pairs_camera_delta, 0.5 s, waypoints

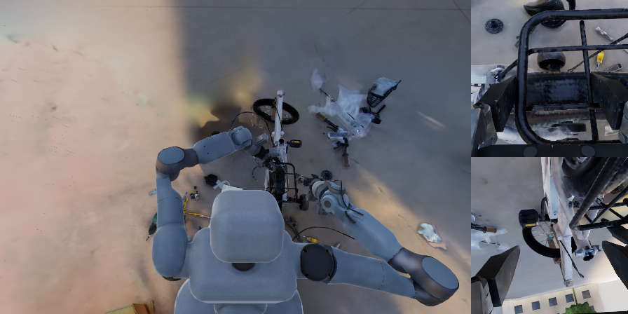R 332 84 1250, -14 -29 95, -99 -6 -16, 79. L 230 56 1331, 70 49 53, -6 77 -63, 67. Camera 1565, 1 -51 -86

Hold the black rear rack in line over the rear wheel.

R: position x=-93 y=+24 z=-21 rotation rx=-32.9 ry=+6.7 rz=-1.1 grip=+1 | L: position x=+0 y=+0 z=+0 rotation rx=+0.0 ry=+0.1 rz=+0.0 grip=-40
